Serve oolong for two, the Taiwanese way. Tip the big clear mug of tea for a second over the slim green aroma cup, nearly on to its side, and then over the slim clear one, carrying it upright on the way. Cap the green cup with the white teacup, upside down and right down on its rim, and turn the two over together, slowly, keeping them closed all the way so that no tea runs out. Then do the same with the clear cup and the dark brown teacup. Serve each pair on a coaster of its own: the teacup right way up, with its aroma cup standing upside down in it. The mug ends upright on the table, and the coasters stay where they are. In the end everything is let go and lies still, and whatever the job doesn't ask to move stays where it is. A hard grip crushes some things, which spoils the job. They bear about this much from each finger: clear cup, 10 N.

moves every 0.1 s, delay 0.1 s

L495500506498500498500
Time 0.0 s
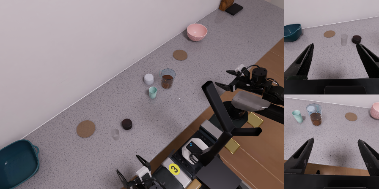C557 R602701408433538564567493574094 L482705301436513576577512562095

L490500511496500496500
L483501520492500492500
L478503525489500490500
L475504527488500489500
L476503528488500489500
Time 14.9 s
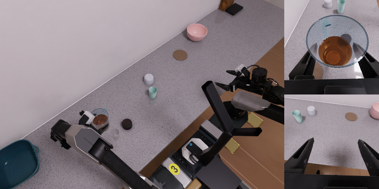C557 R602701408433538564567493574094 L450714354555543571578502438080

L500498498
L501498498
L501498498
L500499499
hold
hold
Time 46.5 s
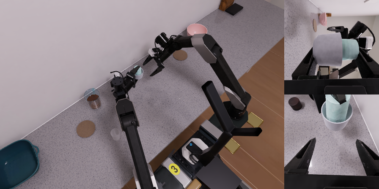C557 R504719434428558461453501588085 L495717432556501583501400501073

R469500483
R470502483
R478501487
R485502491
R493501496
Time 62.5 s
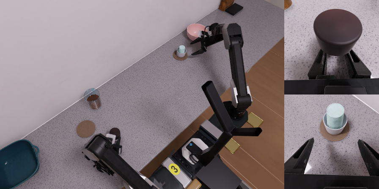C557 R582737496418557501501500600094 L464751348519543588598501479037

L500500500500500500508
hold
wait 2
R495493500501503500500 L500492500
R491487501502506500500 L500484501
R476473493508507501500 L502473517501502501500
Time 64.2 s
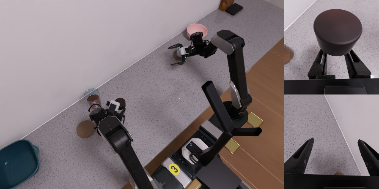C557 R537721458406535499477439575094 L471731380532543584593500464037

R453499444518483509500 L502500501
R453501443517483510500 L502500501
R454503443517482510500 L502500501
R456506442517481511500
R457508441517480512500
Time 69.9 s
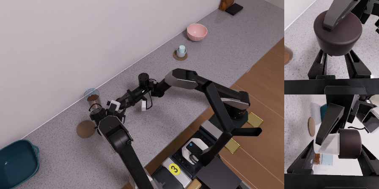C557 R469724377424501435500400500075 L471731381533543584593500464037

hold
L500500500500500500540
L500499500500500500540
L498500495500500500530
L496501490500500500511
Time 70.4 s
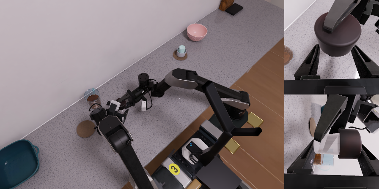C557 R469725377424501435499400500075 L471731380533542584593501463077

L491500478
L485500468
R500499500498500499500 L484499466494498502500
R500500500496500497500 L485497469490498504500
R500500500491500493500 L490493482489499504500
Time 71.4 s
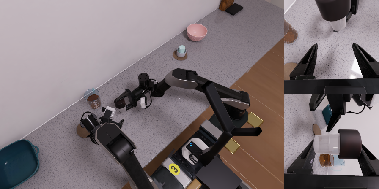C557 R469724377424501435474408529075 L465730365529558576593500464078

R500501499482500484500
R500501499482500484500
R500501500482500485500
R500500500482500485500
R500500499482500485500
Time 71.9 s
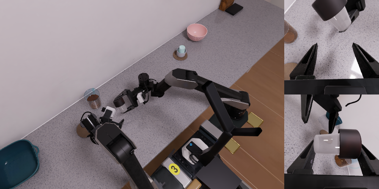C557 R469724377424500435452433557075 L465730365529558576593500464078

R500500499482500484500
R501501499482500484500
R501501499482500484500
R500499500482500485500
R500498500482500485500
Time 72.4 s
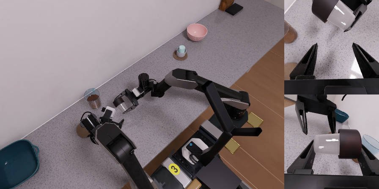C557 R469724377424501435438472573075 L465730365529558576593500464078

R500499500482500485500
R500499499482500485500
R500499500482500485500
R500499500482500485500
R500499500482500485500
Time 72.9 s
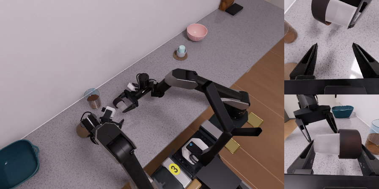C557 R469724377424501435436515576075 L465730365529558576593500464078

R500499500482500485500
R500499500482500485500
R500499500482500485500
R500499500483500485500
R500499500483500485500
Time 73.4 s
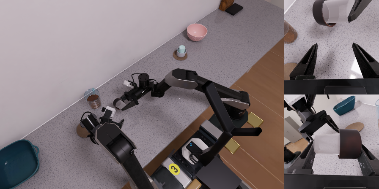C557 R469724377424501435448558562075 L465730365529558576593500464078

R500499500482500485500
R500498500482500485500
R500498500482500485500
R500499500482500485500
R500499500482500485500
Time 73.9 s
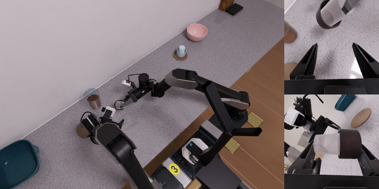C557 R469724377424501435467585541075 L465730365529558576593500464078

R500499500482500485500
R500499500482500485500
R500499500482500485500
R500499500484500487500
R500499500486500488500
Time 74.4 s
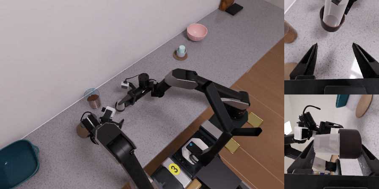C557 R469724377424501436494599508075 L465730365529558576593500464078

R500499500490500492500
R500499500494500495500
R500499500497500498500
hold
hold
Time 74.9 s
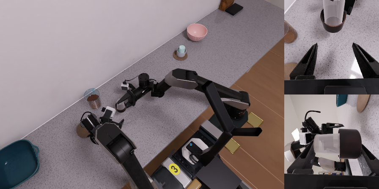C557 R469724377424500436500600501075 L465730365529558576593500464078

hold
hold
L502500505
L503500509
L507500520
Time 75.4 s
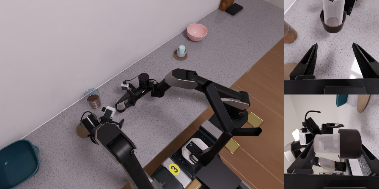C557 R469724377424500436500600500075 L466730367529558576593501464078

L509501529
L512502533
L513502532
L511502524
L508502516
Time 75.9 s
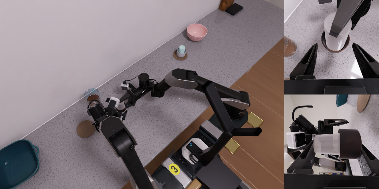C557 R469724377424500436500600500075 L470730380529558576593501464078

L504502508
L502502503
L500502501
L500502501
L500502500
L501503500
L501502500
hold
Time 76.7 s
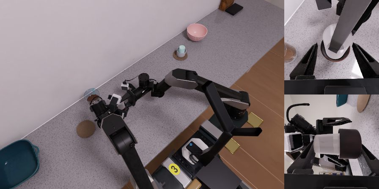C557 R469724377424500436500600500075 L471730382529558576593501464078

hold
hold
L500501500500500500470
L500501501500500500470
L500500501500500500482
L501500500500500500493
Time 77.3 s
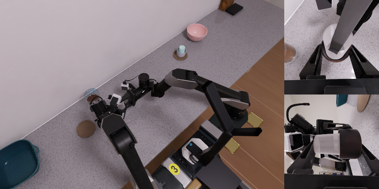C557 R469724377424500436500600500075 L471730382529558576593501464056

L501500500500500500493
L500500500500500500493
R500500500500500500520
R500500500500500500520
R507500506500500499512
R514501512
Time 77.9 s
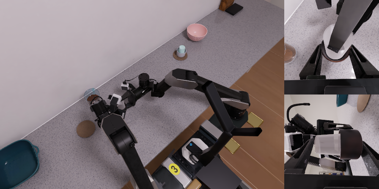C557 R469724377424500435500600500094 L471730382529558576593501464056

R528499524
R539499537
R533498535 L491501497
R523497525 L483504494
R512498512 L462509487500501500490
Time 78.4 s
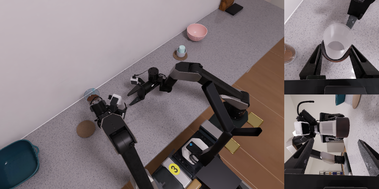C557 R483724390423500436500600500094 L469731381530558576593500463056

R505499502 L446512482
R501500501 L433513476
L432513472500499500490
L431511469
L431511467
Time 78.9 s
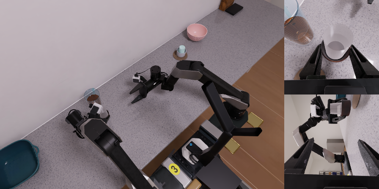C557 R484724391423500436500600500094 L439737368532558575591502459056

L443515470
L452520474
L474525485
L489528495
L498520499
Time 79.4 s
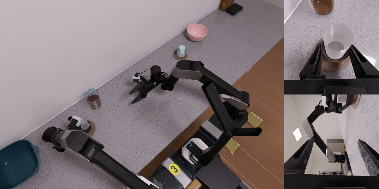C557 R484724391423500436500600500094 L423747360530558576592502462056

L501513500
L501505500
L500503499
L500503499
L501503499
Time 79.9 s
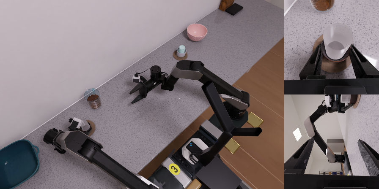C557 R484724391423500436500600500094 L423748360530557576592502462056

L501503499
L501503499
L501503499
L500503499
L500503499
L500503499
L500503500
L500502500
L500502499
L500502500499500499539
L500502500499500499539
L496495492501500500528
L492488484502500501509
L484480469
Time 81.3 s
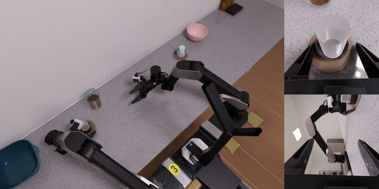C557 R484724391423500436500600500094 L424750356533558575592500460093

L477474457
L478474464
L484478475
L492486490
L496492497
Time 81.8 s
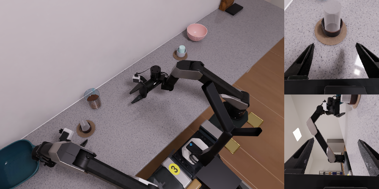C557 R484724391423500436500600500094 L417742343532558575592500461093

L498496500
L498497500
L498497500
L499496500
L499497500
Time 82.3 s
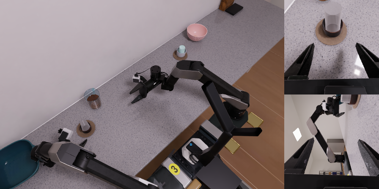C557 R484724391423500436500600500094 L417742344532558575592500461093

L499497499
L499497500
hold
hold
hold
hold
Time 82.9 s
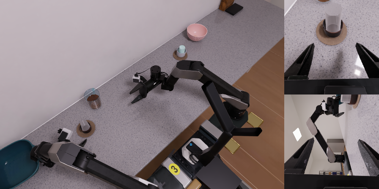C557 R484724391423500436500600500094 L417741343531557576592500461093

hold
hold
hold
hold
hold
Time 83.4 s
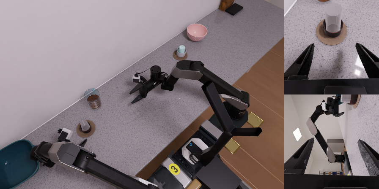C557 R484724391423500436500600500094 L417741343531557576592501461093

hold
hold
hold
hold
hold
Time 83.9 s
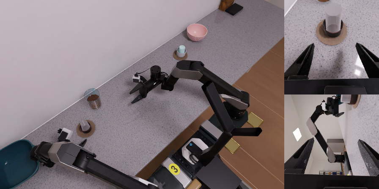C557 R484724391423500436500600500094 L417741343531557576592501461093

done
